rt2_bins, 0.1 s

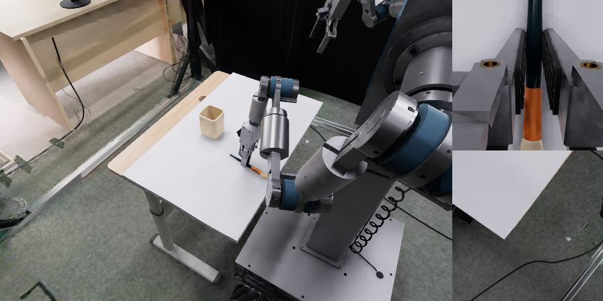R 338 -409 300, 23 3 -97, 59 -80 11, 93. L 383 64 38, 12 -2 -99, -16 -99 1, 11. Camera 87 703 856, 35 -58 -73, -86 -51 0

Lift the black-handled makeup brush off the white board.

0 128 128 128 128 128 128 2 129 127 129 127 127 128 255
